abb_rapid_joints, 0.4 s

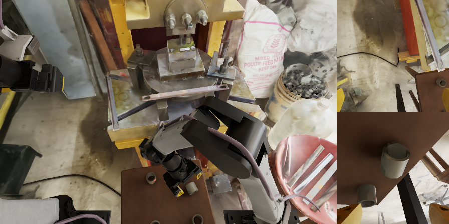R joints 58 123 65 -58 3 22, 134 -73 646, -20 -39 -90, 62 -76 19, 63. L joints 13 78 97 -84 7 12, 278 317 999, 44 -2 -90, -2 -100 2, 94. Camera -59 -19 1347, 58 2 -81, 0 -100 -2
T_ROB_R: MoveAbsJ [57.7,123.3,65.2,-57.5,2.9,21.6], vmax, fine, tool0;
T_ROB_R: g_MoveTo 63.2;
T_ROB_L: MoveAbsJ [12.9,78.0,96.9,-83.6,7.4,12.5], vmax, fine, tool0;
T_ROB_L: g_MoveTo 93.9;

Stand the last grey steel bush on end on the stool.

T_ROB_R: MoveAbsJ [53.9,121.5,62.5,-53.4,0.3,25.2], vmax, fine, tool0;
T_ROB_R: g_MoveTo 63.6;
T_ROB_L: g_MoveTo 94.0;
